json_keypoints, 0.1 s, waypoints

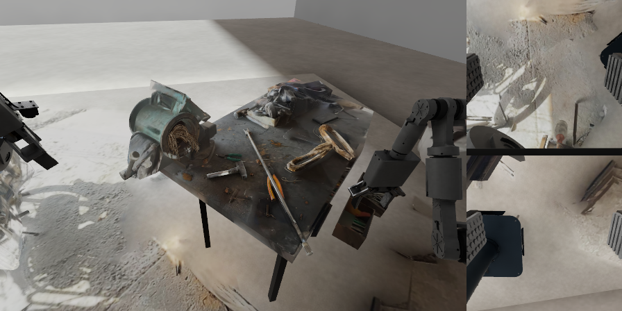R 502 -418 159, 2 -1 -100, 2 -100 1, 81. L 439 403 409, 28 -2 -96, -66 -73 -18, 81. Base. Camera 58 -1 698, 79 0 -61, 0 -100 0
{"right": {"points": [500.2, -416.6, 278.9, 501.3, -367.7, 158.3, 503.4, -468.3, 159.5]}, "left": {"points": [404.8, 405.4, 524.0, 405.2, 366.9, 399.7, 471.9, 439.9, 418.0]}, "base": [0.0, 0.0, 0.000]}

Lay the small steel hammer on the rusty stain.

{"right": {"points": [500.4, -415.8, 278.7, 501.4, -366.8, 158.1, 503.6, -467.3, 159.2]}, "left": {"points": [404.5, 405.9, 523.4, 404.8, 367.5, 399.1, 471.4, 440.6, 417.4]}, "base": [18.7, -5.6, 0.034]}
